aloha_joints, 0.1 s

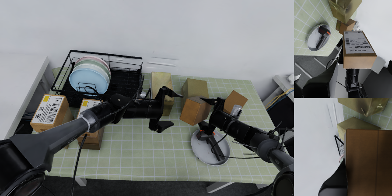R joints -27 82 -33 93 46 -10, 348 -305 220, 82 37 -44, -54 22 -81, 78. L joints -44 112 -87 -84 30 -24, 318 -182 271, 19 -91 -37, 52 -23 82, 99. Camera 0 4 765, 60 -16 -79, -12 -99 11
[-0.760, 1.962, -1.514, -1.468, 0.521, -0.420, 0.99, -0.478, 1.425, -0.574, 1.617, 0.797, -0.180, 0.78]

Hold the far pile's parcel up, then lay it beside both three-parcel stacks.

[-0.763, 1.967, -1.514, -1.467, 0.515, -0.416, 1.00, -0.476, 1.421, -0.579, 1.614, 0.826, -0.181, 0.38]
